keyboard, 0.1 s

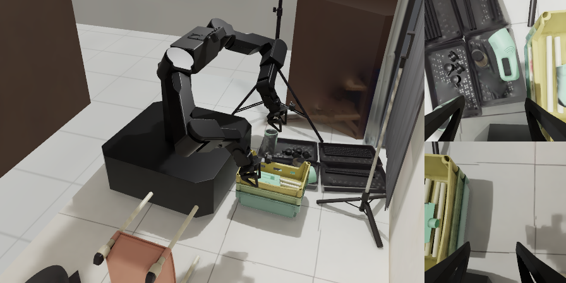R 186 1106 1329, 46 88 -12, -27 1 -96, 56. L 349 1108 1755, 42 89 -19, -43 1 -90, 76. Base. Camera 1403, 0 56 83, 100 0 0

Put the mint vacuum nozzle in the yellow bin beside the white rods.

R> z2 L> r1
